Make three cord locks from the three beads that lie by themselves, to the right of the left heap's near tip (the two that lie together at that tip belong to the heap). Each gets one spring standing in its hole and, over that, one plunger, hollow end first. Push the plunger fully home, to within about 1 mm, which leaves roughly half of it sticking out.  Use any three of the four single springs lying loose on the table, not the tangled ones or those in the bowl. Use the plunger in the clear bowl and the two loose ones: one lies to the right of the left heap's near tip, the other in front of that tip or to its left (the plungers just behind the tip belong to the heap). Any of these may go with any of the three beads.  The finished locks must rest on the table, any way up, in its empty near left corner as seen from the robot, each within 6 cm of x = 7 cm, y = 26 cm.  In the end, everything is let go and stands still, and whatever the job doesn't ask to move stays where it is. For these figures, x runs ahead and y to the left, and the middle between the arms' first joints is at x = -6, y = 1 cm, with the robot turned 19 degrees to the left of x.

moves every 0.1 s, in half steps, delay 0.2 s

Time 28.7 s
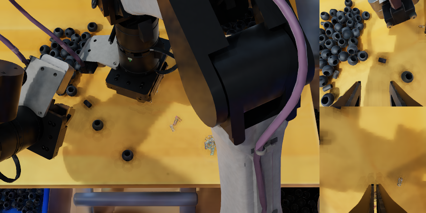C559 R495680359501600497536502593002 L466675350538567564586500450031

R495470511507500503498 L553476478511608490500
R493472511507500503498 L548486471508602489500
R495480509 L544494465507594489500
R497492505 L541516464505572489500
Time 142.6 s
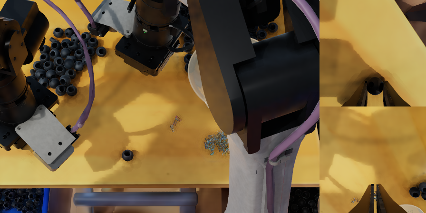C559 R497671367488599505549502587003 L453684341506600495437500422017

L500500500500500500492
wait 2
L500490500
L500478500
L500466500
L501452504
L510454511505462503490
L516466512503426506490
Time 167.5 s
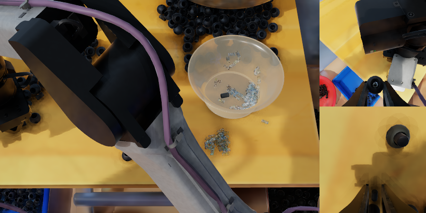C559 R444684349500600500453500588013 L414638347560562551566499425016

R500510500
R498506500
hold
hold
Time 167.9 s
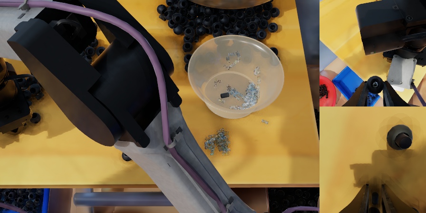C559 R444685349501600500454501589013 L414638347560562551566499425016

hold
R500500500500500500486
R500500500500500500486
R500500500498500500495
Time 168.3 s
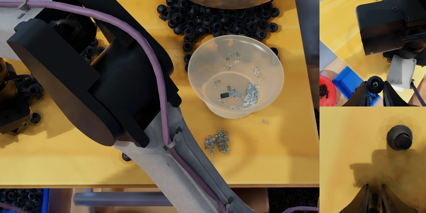C559 R444685349501600500454500589010 L414638347560562551566499425016

R500500500498500500495
R500500500498500500495
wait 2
R500486500
R500470500
R500448500
R496428503
R507418503499514518495
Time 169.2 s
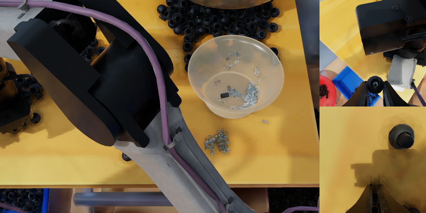C559 R445684349501600499454502589006 L414638347560562551566499425016

R519410503497528533495
R531410502495542551495
R529410516495552567495
R521420521497556579495 L535506505502512500490
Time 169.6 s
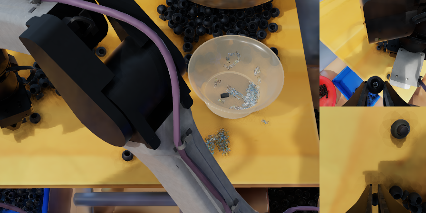C559 R447677347497600496460503591006 L414638347560562551566499425016

R509426521498554583495 L568512510500526500490
R501426522498550587495 L597518512500536500490
R496418527501546591495 L604520509500538498490
R500410530503540594495 L600520508500534498490
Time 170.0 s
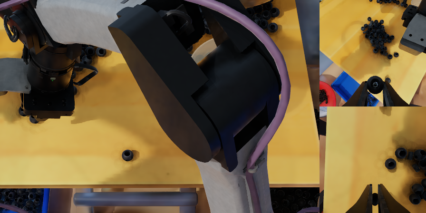C559 R459671347467594496489500599006 L420639348564562546558500419016

R503404532506536596495 L598520508498534498490
R509396533510530598495 L598520510498534498490
R512390531512524597495 L599520512497532496490
R522382529518514598495 L599522512497532496490
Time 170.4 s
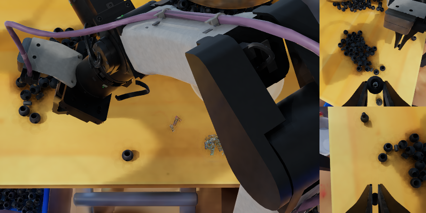C559 R466666348435576505514506599006 L437642350572562530537501407016

R530374528522506598495 L597524512497532494490
R544364526532492594495 L597524514495532495490
R555354520539480589495 L597526516495530495490
R546360512545472572495 L598522520495530495490
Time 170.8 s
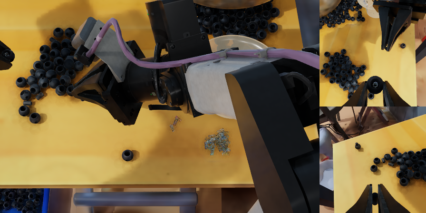C559 R474659351412544518527516595006 L454644352576563513515502401016

R534378499544464556495 L598516524499532494490
R490408489541468535495 L566510523499520494490
R458436486535476521495 L535504515499506494490
R458450486530486512495 L509500507497498494490
